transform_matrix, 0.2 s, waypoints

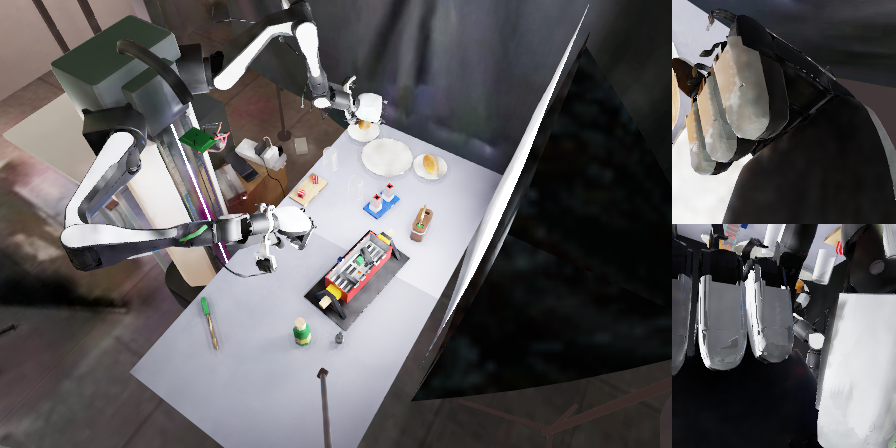R 370 -77 151, -36 21 -91, -53 -85 2, 20, tips 33 93 71, 35 46 76, 22 74 4, 40 70 -7, 51 71 -24. L 293 539 69, 0 0 -100, 89 45 -1, 43, tips 34 -103 84, 36 -33 86, 20 -70 21, 33 -71 6, 48 -69 -7. Camera 799 -554 1161, -28 49 -83, 87 50 0
right matrix: 0.765 -0.533 -0.360 0.370 -0.491 -0.846 0.209 -0.077 -0.416 0.017 -0.909 0.151; gripper: 0.020; thumb: 0.033 0.093 0.071; index: 0.035 0.046 0.076; middle: 0.022 0.074 0.004; ring: 0.040 0.070 -0.007; little: 0.051 0.071 -0.024
left matrix: -0.452 0.892 -0.005 0.293 0.892 0.452 -0.003 0.539 0.000 -0.005 -1.000 0.069; gripper: 0.043; thumb: 0.034 -0.103 0.084; index: 0.036 -0.033 0.086; middle: 0.020 -0.070 0.021; ring: 0.033 -0.071 0.006; little: 0.048 -0.069 -0.007

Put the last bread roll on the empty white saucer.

right matrix: 0.766 -0.533 -0.360 0.371 -0.491 -0.846 0.208 -0.077 -0.415 0.017 -0.910 0.151; gripper: 0.026; thumb: 0.033 0.092 0.071; index: 0.035 0.047 0.075
left matrix: -0.453 0.892 -0.002 0.293 0.892 0.453 0.004 0.540 0.004 0.000 -1.000 0.060; gripper: 0.000; index: 0.035 -0.033 0.086
